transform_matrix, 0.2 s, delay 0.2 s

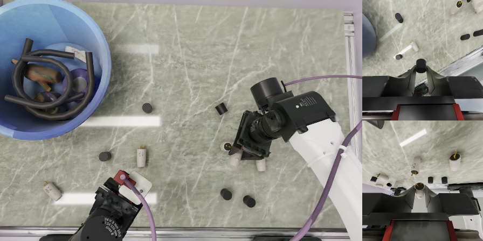R 284 -138 96, -22 19 -96, -41 -91 -9, 26. L 191 131 177, 50 -33 -80, -53 -85 1, 30. Camera 307 29 701, 10 -3 -99, 2 -100 3
right matrix: 0.884 -0.415 -0.216 0.284 -0.379 -0.906 0.189 -0.138 -0.274 -0.085 -0.958 0.096; gripper: 0.026
left matrix: 0.685 -0.534 0.496 0.191 -0.423 -0.845 -0.326 0.131 0.594 0.014 -0.805 0.177; gripper: 0.030

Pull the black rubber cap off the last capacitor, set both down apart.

right matrix: 0.961 -0.240 -0.134 0.239 -0.237 -0.971 0.038 -0.265 -0.139 -0.005 -0.990 0.087; gripper: 0.000
left matrix: 0.559 -0.829 0.009 0.195 -0.829 -0.559 0.018 0.235 -0.010 -0.017 -1.000 0.117; gripper: 0.000
